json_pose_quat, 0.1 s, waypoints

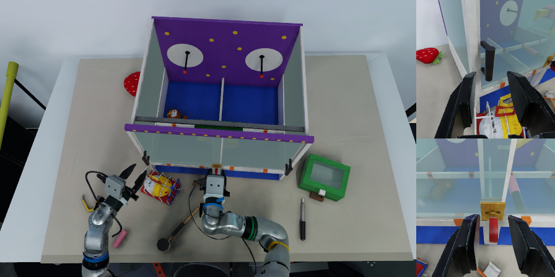R 346 -28 127, 94 -10 -33, -10 -99 2, 34. L 339 202 192, 85 -51 -15, -51 -86 2, 35. Camera 75 -10 1044, 39 1 -92, -2 -100 -1
{"right": {"position": [0.346, -0.028, 0.127], "rotation": [0.036, 0.815, -0.035, 0.577], "gripper": 0.034}, "left": {"position": [0.339, 0.202, 0.192], "rotation": [0.179, 0.733, -0.195, 0.627], "gripper": 0.035}}

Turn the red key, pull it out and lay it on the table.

{"right": {"position": [0.344, -0.027, 0.121], "rotation": [0.038, 0.818, -0.041, 0.572], "gripper": 0.035}, "left": {"position": [0.338, 0.202, 0.192], "gripper": 0.036}}
